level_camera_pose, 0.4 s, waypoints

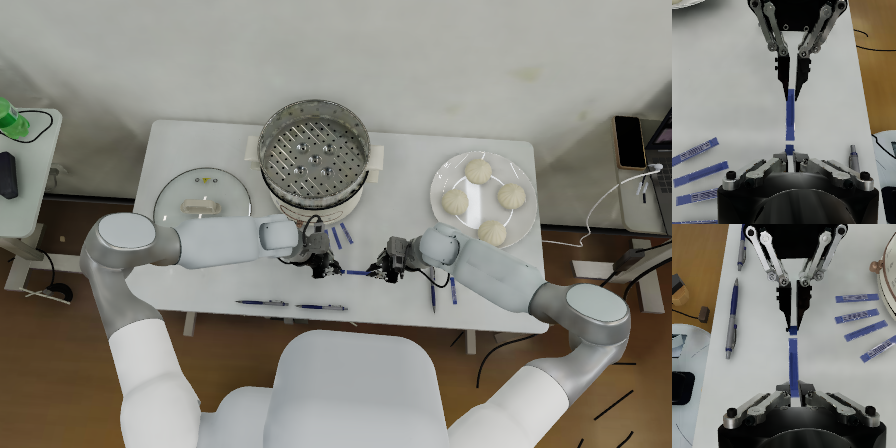R 107 1322 361, -50 87 3, 6 0 100, 10. L 27 1326 366, 50 87 -2, -4 0 -100, 9. Camera 1381, 1 93 35, 100 -1 0
R527830340450587503506500600010 L507831342550587498496500400009

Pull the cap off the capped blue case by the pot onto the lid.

R529830340450587503506500600000 L504831342549587497494500400000
